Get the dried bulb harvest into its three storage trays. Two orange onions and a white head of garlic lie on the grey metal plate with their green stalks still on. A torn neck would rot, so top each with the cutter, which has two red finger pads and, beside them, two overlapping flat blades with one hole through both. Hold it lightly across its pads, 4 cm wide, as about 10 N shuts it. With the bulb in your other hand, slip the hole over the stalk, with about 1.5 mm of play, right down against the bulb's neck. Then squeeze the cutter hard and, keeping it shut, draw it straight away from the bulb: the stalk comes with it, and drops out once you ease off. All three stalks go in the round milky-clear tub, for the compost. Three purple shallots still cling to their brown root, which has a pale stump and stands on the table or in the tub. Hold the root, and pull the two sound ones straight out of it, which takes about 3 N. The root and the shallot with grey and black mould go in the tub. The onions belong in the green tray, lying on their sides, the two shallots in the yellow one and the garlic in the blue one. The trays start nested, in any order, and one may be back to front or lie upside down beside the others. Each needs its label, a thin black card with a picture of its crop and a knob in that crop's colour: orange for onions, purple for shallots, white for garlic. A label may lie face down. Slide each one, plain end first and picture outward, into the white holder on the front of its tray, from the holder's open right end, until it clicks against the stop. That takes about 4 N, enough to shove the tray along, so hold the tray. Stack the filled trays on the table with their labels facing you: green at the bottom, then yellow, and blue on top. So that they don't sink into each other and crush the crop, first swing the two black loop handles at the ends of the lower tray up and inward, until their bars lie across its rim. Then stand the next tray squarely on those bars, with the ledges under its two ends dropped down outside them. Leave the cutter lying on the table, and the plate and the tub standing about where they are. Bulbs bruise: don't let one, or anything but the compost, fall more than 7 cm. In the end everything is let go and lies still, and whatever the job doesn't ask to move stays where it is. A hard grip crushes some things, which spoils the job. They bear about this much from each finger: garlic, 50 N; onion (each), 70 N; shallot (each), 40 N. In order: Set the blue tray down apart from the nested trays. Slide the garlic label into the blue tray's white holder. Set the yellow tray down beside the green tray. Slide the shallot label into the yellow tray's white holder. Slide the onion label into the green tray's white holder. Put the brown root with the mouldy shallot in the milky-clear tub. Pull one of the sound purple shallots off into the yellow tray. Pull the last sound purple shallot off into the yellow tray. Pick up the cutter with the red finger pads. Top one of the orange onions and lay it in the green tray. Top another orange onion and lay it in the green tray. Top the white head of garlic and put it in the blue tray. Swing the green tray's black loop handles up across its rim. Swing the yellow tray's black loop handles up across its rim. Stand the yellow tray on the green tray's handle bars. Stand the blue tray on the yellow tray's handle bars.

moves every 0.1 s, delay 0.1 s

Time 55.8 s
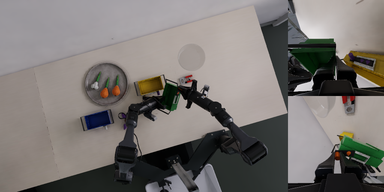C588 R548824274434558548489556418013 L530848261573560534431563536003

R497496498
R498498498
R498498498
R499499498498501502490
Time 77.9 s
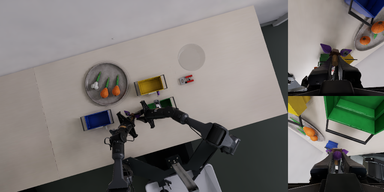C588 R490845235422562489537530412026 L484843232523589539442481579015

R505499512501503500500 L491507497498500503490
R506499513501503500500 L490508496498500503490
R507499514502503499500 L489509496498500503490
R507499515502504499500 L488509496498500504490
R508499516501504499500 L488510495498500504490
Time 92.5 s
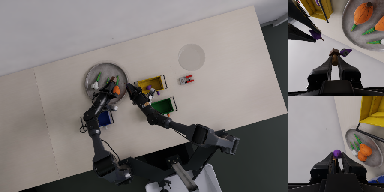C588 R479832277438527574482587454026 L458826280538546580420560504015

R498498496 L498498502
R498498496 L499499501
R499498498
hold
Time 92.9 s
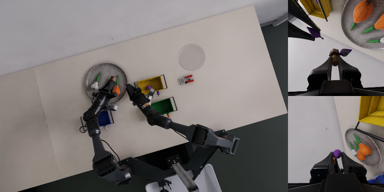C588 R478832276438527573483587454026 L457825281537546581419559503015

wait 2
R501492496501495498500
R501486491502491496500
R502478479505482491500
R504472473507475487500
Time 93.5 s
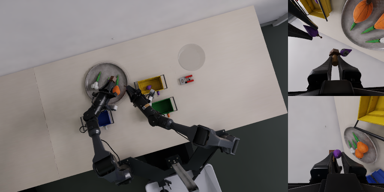C588 R478829272432529568491588453026 L457825281537546581419559503015

R509477470509471482500
R512483469509470480500
R516495472510471477500
R519504474510471475500
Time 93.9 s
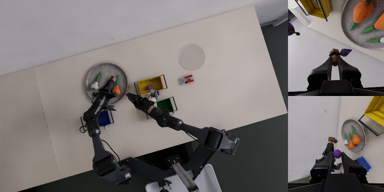C588 R481822261420540545524590463026 L457825281537546581419559503015

R523512480511473473500
R526517486512475472500
R529523496512478470500
R531527504513480469500
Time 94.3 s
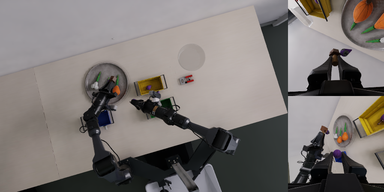C588 R489828254424560526559580487026 L457825281537546581419559503015

R533527517513483468500
R533526527513485467500
R535528539514488466500
R538532546514490464500
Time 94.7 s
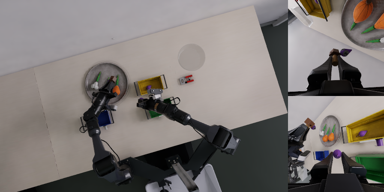C588 R499836259445580523584554511026 L457825281537546581419559503015

R540532555514494463500
R541530561514497463500
R536530557512500469500
R531531550511502475500
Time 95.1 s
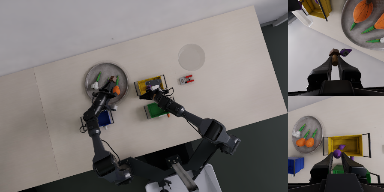C588 R511846276478591534596515522026 L457825281537546581419559503015

R520535533507502484500
R511536520504502492500
R505532511502502497500
R501527508
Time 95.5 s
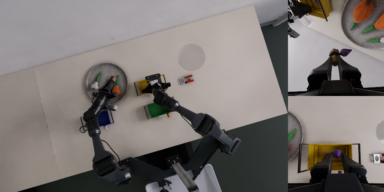C588 R516857283491592539597500524026 L457825281537546581419559503015

R502521506
R502515505
R502509505
R502506505
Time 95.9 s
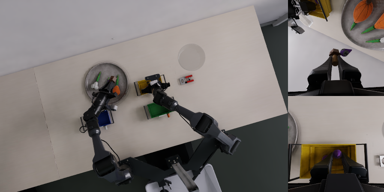C588 R516862284490591539597500523026 L457825281537546581419559503015

R502504505500502500514
R503504505500502500511
R503504505500502500505
R503503505
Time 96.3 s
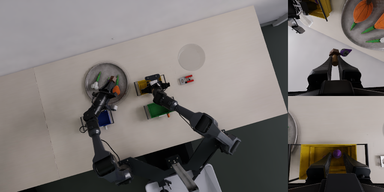C588 R516862284491591539597500523036 L457825281537546581419559503015

R502503504
R501501503
R500500502
R499499502
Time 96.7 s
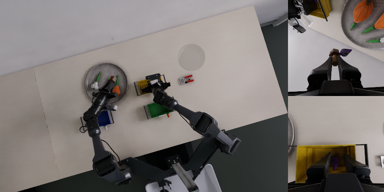C588 R516863284492592539598500522036 L457825281537546581419559503015

R499495498 L505500503501504504490
R499491495 L509500506502507509490
R500479492 L516500512505513518490
R500468489 L521503516507518526490
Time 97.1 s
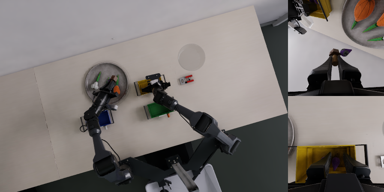C588 R516862285491591540598500521036 L460824282538546580416553510015

R507457489500498500500 L523507518508521531490
R512451490 L524510518509522533490
R529454497498495500519 L524511518509522534490
R547461503497494500519 L524512519510522534490
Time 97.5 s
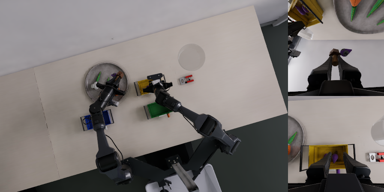C588 R519847283489591541597502523046 L469824288541551576409519537015

R567471507497493500509 L524511519510522534490
R576475508498492502500 L524511519511523534490
R577478502500492503500 L524511519512523534490
R576479496502492504500 L524511519512523533490
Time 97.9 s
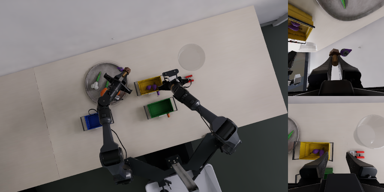C588 R544838287486592537596503529055 L479826294542556571422482560015

R575483488504493504500 L525511519513522533490
R574487483506494504500 L525510519513522533490
R573492476508495503500 L525510519514522534490
R572496471509496503500 L526509519515523534490
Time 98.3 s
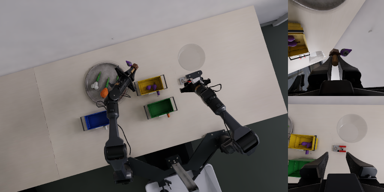C588 R571833282480589541594505534055 L489828300541560569452450572015

R569501466511497501500 L527509519515523533490
R565505463512498500500 L529508518516523533490
R549507468510499499500 L530508517516523533490
R535507474508500498500 L531508517517523533490
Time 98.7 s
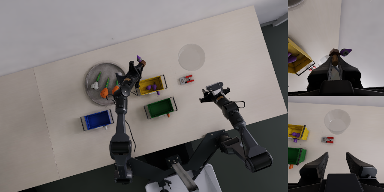C588 R594834271479584550594502535055 L500830305539562568493429570015

R517504486505500499500 L532507517518523532490
R507501493503499500500 L533507516518523532490
R501499498 L534506515519522532490
R499499498 L535506514519522532490
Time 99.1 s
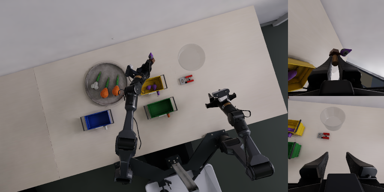C588 R598835268480582553593499536055 L513832309538563568536422552015

R499500498 L537505513520523531490
R499500498 L539505512520523531490
L540504510521523531490
L541504509521522531490
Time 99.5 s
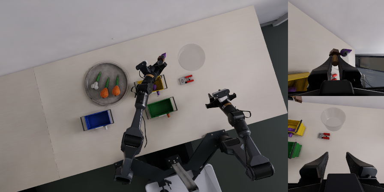C588 R598835267480582554593500536055 L527834311538561570570432522015

L543504507522523530490
L544504506523523529490
L546504503523523529490
L547503501524522529490
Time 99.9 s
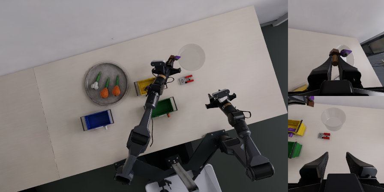C588 R598835267479582554593500536055 L543837312540557572589456486015

L548504498524522529490
L548504497524522528490
L538503497520518522490
L528503498516513517490
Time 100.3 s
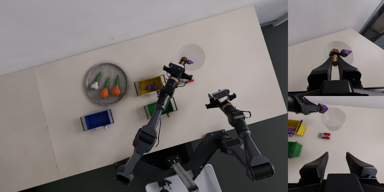C588 R598835267479582554593500536055 L560839309543553573589489456015

L515500501511507509490
L503497505507503504490
L498496507505501502490
L497496507504500501490
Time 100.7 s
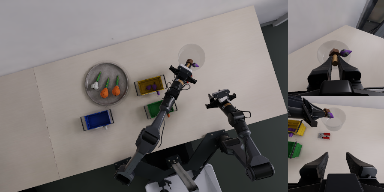C588 R598835267479582554593500536055 L564840307544552573586499449015

L497496507504499500490
L497497506503499500490
L497498505
L497498504
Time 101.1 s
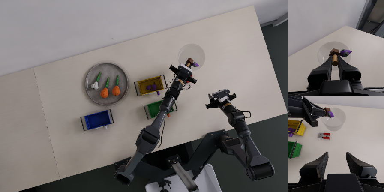C588 R598835267479582554593500536055 L564840308544551574586500448015

L498498503
L499499502
hold
hold
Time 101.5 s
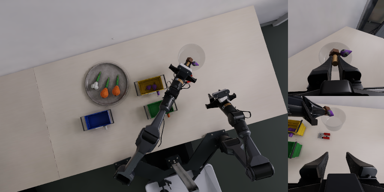C588 R598835267479582554593500536055 L564839309544550575586500449015

hold
L501503501
R500499500 L501506502
R500499500 L503514505
L504520507
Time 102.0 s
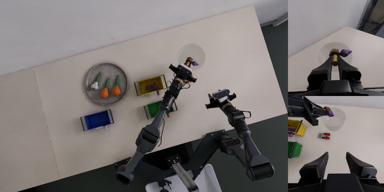C588 R598835267479582554593500536055 L564841310544550575586500449015

L505523507
L505524507
L504520505
L504517503
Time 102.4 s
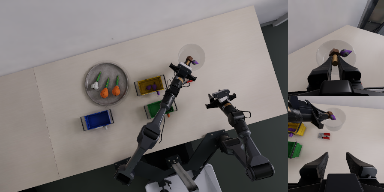C588 R598835267479582554593500536055 L565848313544549575586500449015

L503512501
L502508500
L502505498
L502503498
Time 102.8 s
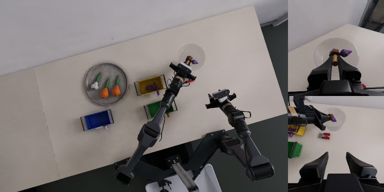C588 R598835267479582554593500536055 L566851314544549575586500449015

L501502498499500500520
L501502498499500500520
L501503498499500500515
L501503497
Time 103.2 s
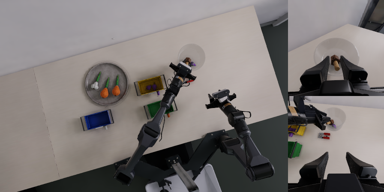C588 R598835267479582554593500536055 L566851314544549575586500450033

L501502498
L502502498
L502499498
L502499499
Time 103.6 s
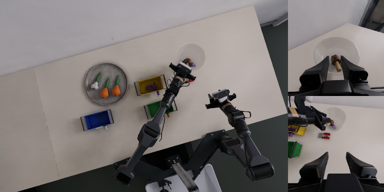C588 R598835267479582554593500536055 L565852314544550575587500450033

L501499499
L500495497
L498492495
R496490503503497499500 L494484490
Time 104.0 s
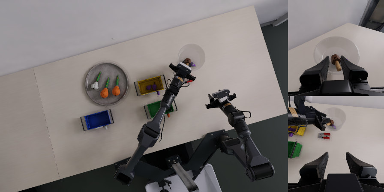C588 R598835267479582554593500536055 L565852313543550575587500450033

R493479506506494498500 L491477486
R485463510510485494500 L488470480
R478452512512477489500 L485464477
R473460511509470483500 L487468480
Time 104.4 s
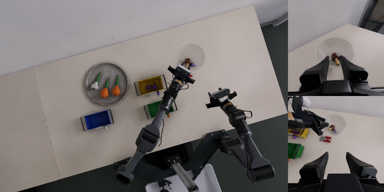C588 R594824271476578558588493546055 L562843306544551574586500449033

R471472509505467479500 L489475485
R471495507498466477500 L482484495500498501500
R471512506493466475500 L474490501499497502500
R472527505489466475500 L453488506498493502500
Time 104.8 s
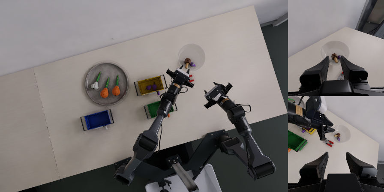C588 R585817274473582551563474574055 L558835302543549575586501450033

R472535506487466476500 L436485508497491503500
R472543507485467477500 L424482505496490502500
R471547508484467477500 L420480502496490503500
R469553511484467478500 L420481496496490503500
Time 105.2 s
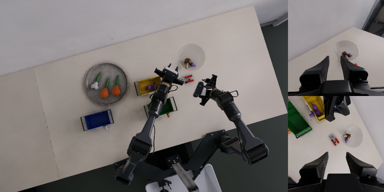C588 R575828278481594529525476594055 L535828304534552578591502459033

R467556514484466479500 L422483491495490503500
R465560517485467482500 L425485486495490502500
R464562519486469484500 L427487482495491502500
R471552514489476488500 L443491483496493502500
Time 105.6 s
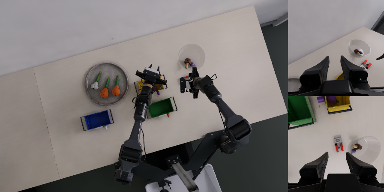C588 R563847285493599508487491599055 L510820301523556580595503470033

R479541509492483492500 L458495485496495501500
R490523502495490495500 L478500491497497501500
R496512499498494497500 L491503495
R500506497499497498500 L497505497
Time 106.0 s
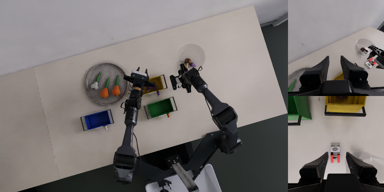C588 R558856288498600502474497596055 L500818298518557580597504475033

R500504497499497498500 L498505498
R500504496499497498500 L499505498
R499504496499498498500 L499504498
R500504496 L500503498
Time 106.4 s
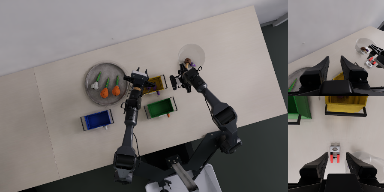C588 R558856288499600503472497596055 L500818298518558579597504475033

R500504497 L499502499
R501503499
R501502499
hold
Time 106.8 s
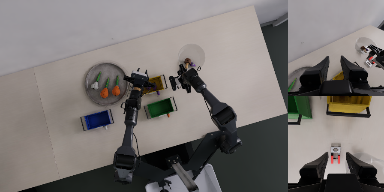C588 R558857288500600502472498596055 L500819297518559579597504475033

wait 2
R501504499
R503507499499500500500
R504515499
R505522498498500500500
R504526499
